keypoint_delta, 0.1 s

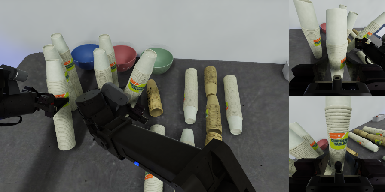R -40 455 437, 36 25 90, 84 33 -43, 49. L -244 428 390, 54 52 66, 84 -24 -49, 49. Camera 607, 0 73 68, 100 0 0

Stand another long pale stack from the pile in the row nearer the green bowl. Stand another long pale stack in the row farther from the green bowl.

R474519483505496498493473512 L478507514502473511525460510
